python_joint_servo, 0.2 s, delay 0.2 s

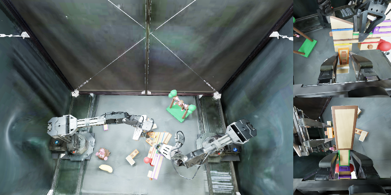R joints 27 -9 20 -45 66 157, -46 -73 240, 45 54 -71, -24 -69 -68, 31. L joints 13 2 7 -32 44 46, 29 -32 245, -24 -69 -68, -95 33 0, 30. Camera -223 8 1241, 45 -1 -89, 1 -100 2
right.servo_j([0.464, -0.159, 0.341, -0.793, 1.146, 2.736])
right.gripper.move(0.031)
left.servo_j([0.220, 0.029, 0.115, -0.563, 0.763, 0.805])
left.gripper.move(0.030)

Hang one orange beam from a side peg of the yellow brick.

right.gripper.move(0.000)
left.servo_j([0.214, 0.037, 0.115, -0.565, 0.754, 0.808])
left.gripper.move(0.000)
